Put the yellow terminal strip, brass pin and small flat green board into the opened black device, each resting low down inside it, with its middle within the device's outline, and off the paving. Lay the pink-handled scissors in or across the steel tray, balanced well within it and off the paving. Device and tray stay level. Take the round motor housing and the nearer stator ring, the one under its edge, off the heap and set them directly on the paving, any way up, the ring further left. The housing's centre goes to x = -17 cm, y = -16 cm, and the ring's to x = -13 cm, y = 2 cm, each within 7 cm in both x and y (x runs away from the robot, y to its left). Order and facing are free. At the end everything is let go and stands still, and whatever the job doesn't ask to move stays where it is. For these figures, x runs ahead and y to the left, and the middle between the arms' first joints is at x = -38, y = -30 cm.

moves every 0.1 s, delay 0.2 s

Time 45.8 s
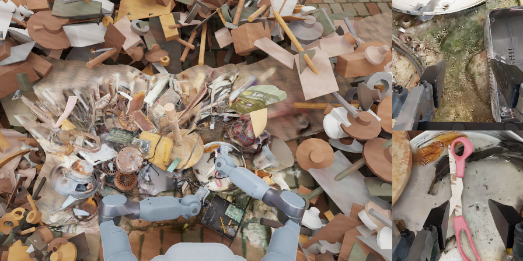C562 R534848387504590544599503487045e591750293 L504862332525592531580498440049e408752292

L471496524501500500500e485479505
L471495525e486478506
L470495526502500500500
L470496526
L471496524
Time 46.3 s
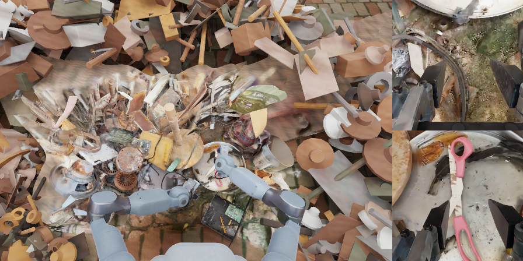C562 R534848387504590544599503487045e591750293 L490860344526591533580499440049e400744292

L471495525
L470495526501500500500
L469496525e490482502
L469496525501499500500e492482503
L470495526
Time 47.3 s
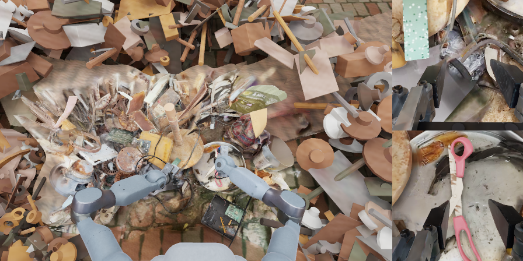C562 R534848387504590544599503487045e591750293 L463857365527590535580499440049e391732292

L483498513
L486498511
L487497512
L490497510
L492498508e501492504
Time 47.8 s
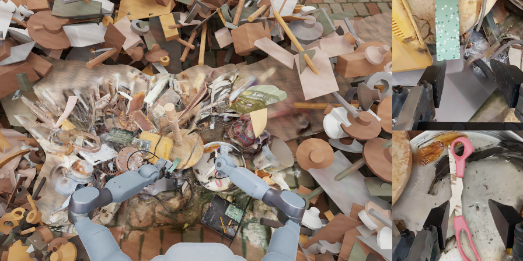C562 R534848387504590544599503487045e591750293 L455856371527590535579499439049e390730292

L494498506e501492504
L494498505501500499500
L494498506
L492499505
L494499504
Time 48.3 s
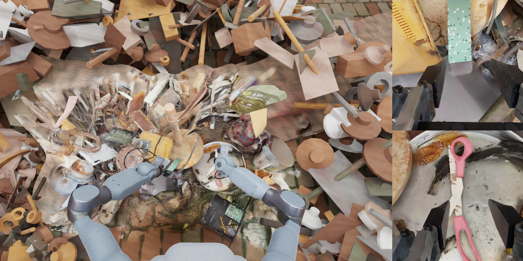C562 R534848387504590544599503487045e591750293 L452856374528589536580499439049e390728293

L497498503
L498498502
L499498502
L499498501
hold
hold
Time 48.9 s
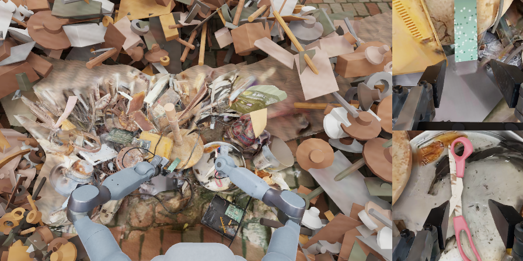C562 R534848387504590544599503487045e591750293 L451856374528589536580499440049e390728293

hold
hold
L501503501
L502506502
L504514504
L506520504499499501500
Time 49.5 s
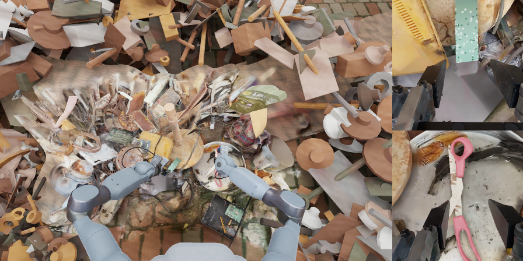C562 R534848387504590544599503487045e591750293 L451856375528589536580499440049e391729293

L505521505
L504519506
L501514505
L501512504
L502510504
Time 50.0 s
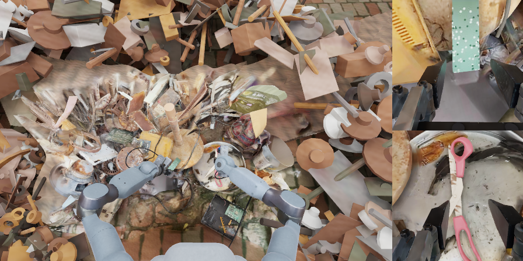C562 R534848387504590544599503487045e591750293 L454864378527589536580499440049e397734296

L502509503
L502508502
L501507502
L502507502
L501508503
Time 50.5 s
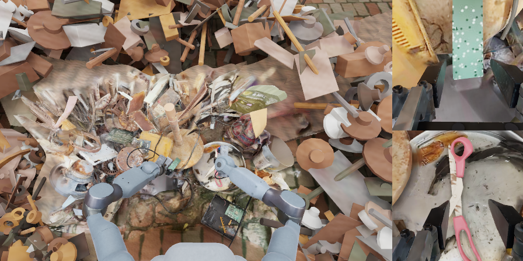C562 R534848387504590544599503487045e591750293 L455868379527589536580499440049e400737297

L501506501
L500503500500500500460
L500501500500500500460
L500501500500500500461
L500501500500500500466
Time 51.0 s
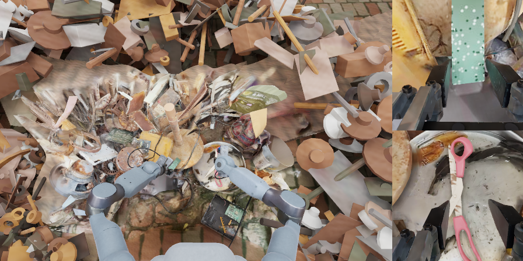C562 R534848387504590544599503487045e591750293 L455870380527589536580499440035e402738298

L500501500500500500466
L500501500500500500466
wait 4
L499496499
L498490498
L498479495
L499471493
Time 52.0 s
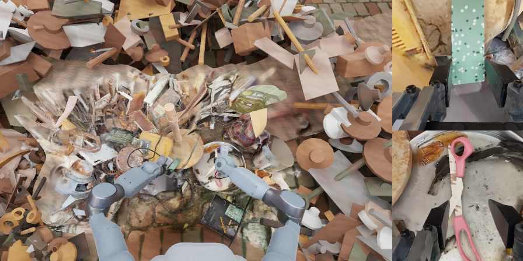C562 R534848387504590544599503487045e591750293 L454869379527589535580499440035e400737297

L509475486500499500490
L517483481
L527494473499500499490
L526499472498499500490
L528503470
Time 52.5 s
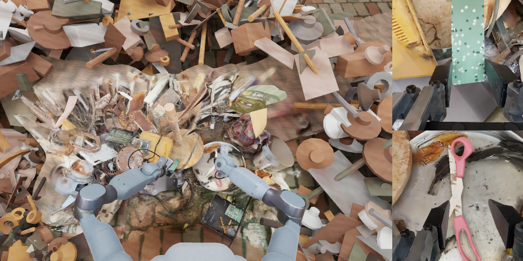C562 R534848387504590544599503487045e591750293 L458860372526590536581500442035e394732295

L529503470
L529503470499500499490
L528503470499499499490
L528503470499499500490
L529503470
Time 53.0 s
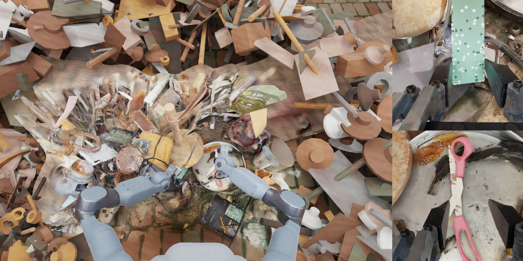C562 R534848387504590544599503487045e591750293 L470862359524590535582500443035e395736294

L529502470499499500490
L528502470
L528503470498500499490
L528503471
L526502472499499500490
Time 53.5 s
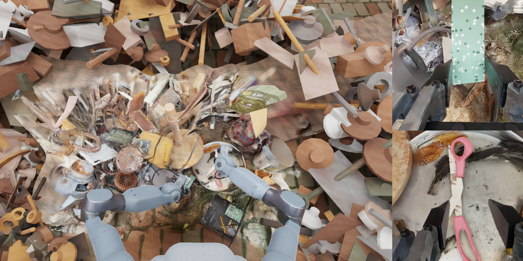C562 R534848387504590544599503487045e591750293 L483863345523591534583500445035e399741294

L527502470
L528503470498499500490
L527503470
L527502472
L526503470499499500490
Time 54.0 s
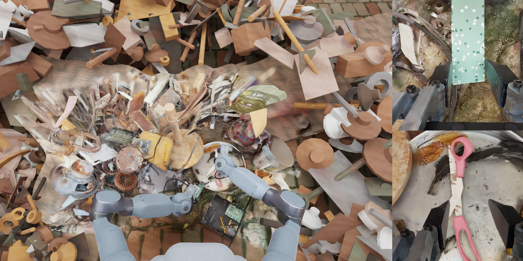C562 R534848387504590544599503487045e591750293 L495865332521592533584500446035e405748294

L526503470
L527503470498499500490e517522492
L526503471e517522490
L526503471499499500490
L526503471499499500490
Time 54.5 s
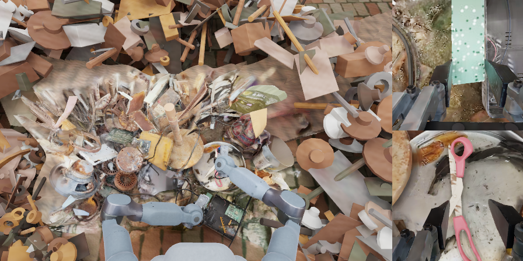C562 R534848387504590544599503487045e591750293 L508867319520593532585500448035e414756292

L526503471
L522507476499499500490
L517512480
L508520487e511518486
L503523493e507516485
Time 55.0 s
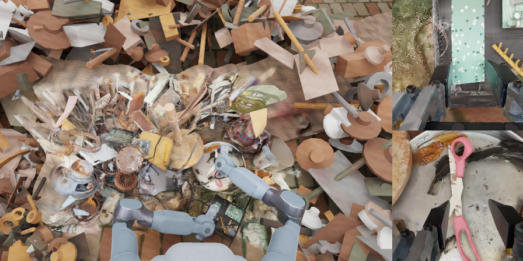C562 R534848387504590544599503487045e591750293 L520869307520593532586499449035e423764289

L499518497499498501490
L500514500
L501512501
L499512500
L499510499
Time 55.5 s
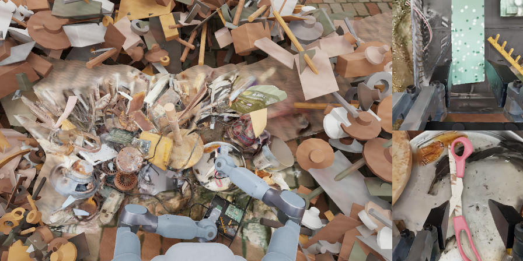C562 R534848387504590544599503487045e591750293 L521877306518593532587500450035e426769285

L500509499e500507492
L500506499e499507492
L500506498
L500507500
L500507501
